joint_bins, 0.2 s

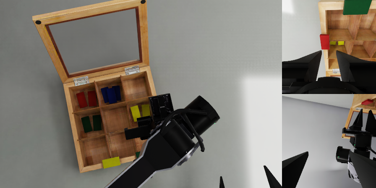R joints 15 3 2 -2 2 -7, 234 -236 223, 98 22 -5, -22 97 -12, 88. L joints -50 142 132 -71 -17 -59, 367 -73 112, 32 6 -95, -18 98 0, 33. Camera 297 -3 869, 17 -4 -98, -2 -100 4

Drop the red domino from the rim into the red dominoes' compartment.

128 128 128 128 128 128 255 124 134 127 134 124 125 96
